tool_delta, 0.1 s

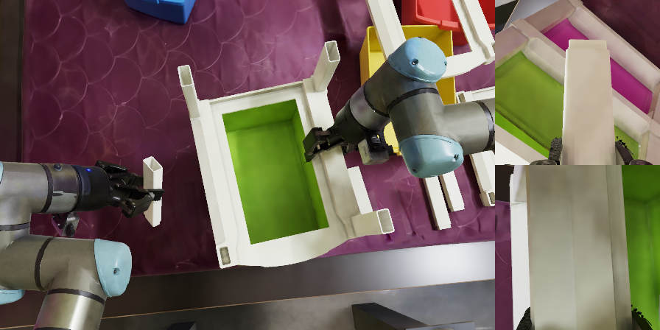R 155 854 190, -32 91 -26, -92 -36 -13, 67. L -186 803 115, 59 79 13, -64 38 67, 39. Camera 1229, 0 98 19, 100 0 0

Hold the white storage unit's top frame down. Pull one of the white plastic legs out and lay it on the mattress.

R500500500500500500473 L553610550489525461485
